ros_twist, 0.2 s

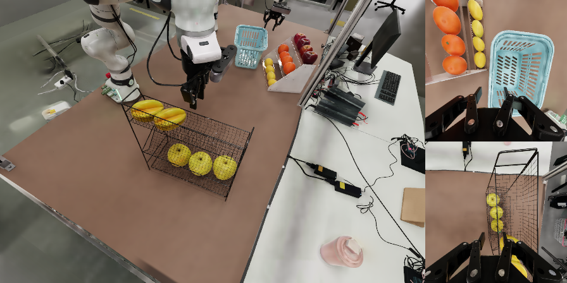R 626 -751 448, 3 -1 -100, 8 -100 1, 47. L 566 331 252, -13 -4 -99, -91 -40 13, 60. Camera 862 -1146 877, -22 53 -82, 88 47 7

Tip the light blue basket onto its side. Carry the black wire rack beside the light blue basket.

right_twist: {linear: {x: 0.007, y: -0.018, z: -0.004}, angular: {x: 0.00, y: 0.00, z: 0.00}}
right_gripper: {position: 0.047}
left_twist: {linear: {x: 0.002, y: -0.019, z: -0.021}, angular: {x: -0.02, y: 0.00, z: -0.09}}
left_gripper: {position: 0.060}
